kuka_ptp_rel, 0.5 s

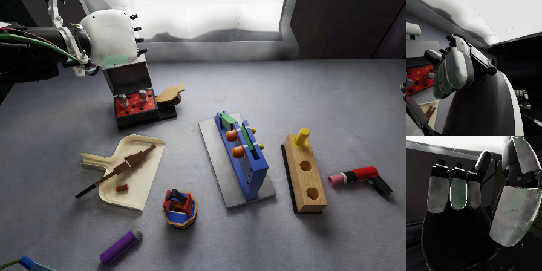R joints -82 -48 64 26 87 49, 408 -247 292, 15 54 83, -99 8 13, 23, tips 47 96 69, 48 48 71, 23 73 8, 36 71 -7, 49 71 -22. L joints 23 -67 98 81 -35 42, 630 242 161, 41 18 -89, 40 -91 0, 28, tips 27 -100 76, 28 -45 78, 18 -73 13, 35 -70 1, 50 -70 -13. Camera 166 30 500, 57 2 -82, -2 -100 -4

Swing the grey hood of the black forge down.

R: GRIP(28.5)
L: PTP_REL {A1 -0.46, A2 -4.48, A3 5.52, A4 -0.64, A5 0.99, A6 1.20}
L: GRIP(34.0)
